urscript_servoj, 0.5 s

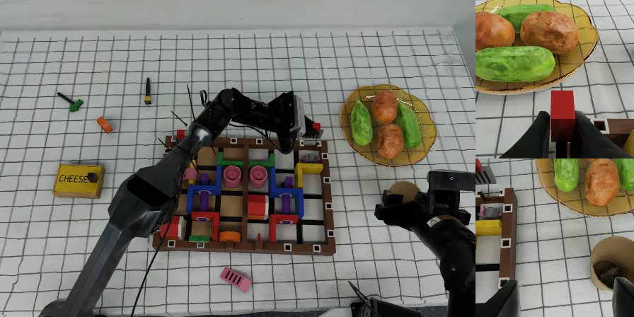R joints -17 41 -43 10 56 -14, 202 -320 239, 66 -7 -75, -10 -99 0, 53. L joints -34 154 -142 -67 57 86, 416 -204 113, -4 -90 -43, -100 5 -2, 12. Camera 0 -2 866, 42 -3 -91, -4 -100 2
servoj([-0.2895, 0.7172, -0.7468, 0.1811, 0.9689, -0.2376]) # right
rq_move(121) # right
servoj([-0.5930, 2.6806, -2.4733, -1.1621, 0.9914, 1.4993]) # left
rq_move(226) # left

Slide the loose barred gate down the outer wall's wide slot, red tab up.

servoj([-0.2892, 0.7172, -0.7468, 0.1747, 0.9530, -0.2354]) # right
rq_move(120) # right
servoj([-0.5930, 2.6984, -2.4839, -1.1583, 1.0013, 1.4856]) # left
rq_move(255) # left
